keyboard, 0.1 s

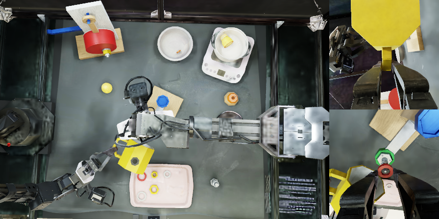R -39 710 4, 0 100 0, 97 0 24, 22. L -154 738 -65, 84 5 55, -9 99 6, 13. Camera 860, 1 100 9, 100 -1 0

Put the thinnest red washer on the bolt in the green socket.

R> f1 x22 L> x13
